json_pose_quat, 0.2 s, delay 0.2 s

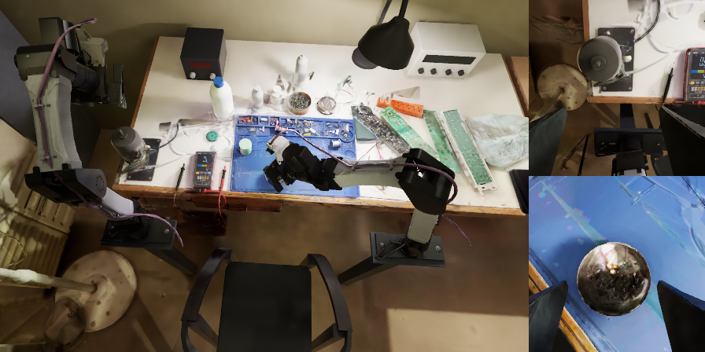R 217 -3 48, 46 60 -65, 79 -61 0, 86. L 271 477 306, 48 2 -88, 2 -100 -1, 87. Camera -238 25 984, 42 2 -91, 6 -100 1
{"right": {"position": [0.217, -0.003, 0.048], "rotation": [0.185, -0.814, -0.403, -0.376], "gripper": 0.086}, "left": {"position": [0.271, 0.477, 0.306], "rotation": [0.007, -0.969, -0.008, -0.247], "gripper": 0.087}}

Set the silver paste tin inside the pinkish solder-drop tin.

{"right": {"position": [0.223, 0.000, 0.037], "rotation": [0.184, -0.814, -0.403, -0.375], "gripper": 0.087}, "left": {"position": [0.272, 0.477, 0.306]}}
